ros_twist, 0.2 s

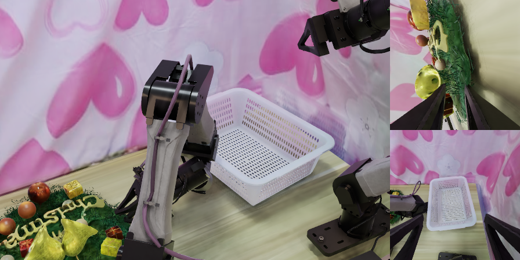R 159 -209 388, 80 6 -60, 8 -100 0, 90. L 243 184 32, 14 88 -45, -9 -44 -89, 27. Camera -502 380 752, 75 -36 -56, -44 -90 0

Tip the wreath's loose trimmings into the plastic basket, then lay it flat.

right_twist: {linear: {x: -0.009, y: -0.004, z: 0.001}, angular: {x: 0.02, y: 0.00, z: -0.03}}
right_gripper: {position: 0.090}
left_twist: {linear: {x: -0.003, y: -0.009, z: -0.009}, angular: {x: 0.00, y: 0.00, z: 0.01}}
left_gripper: {position: 0.026}
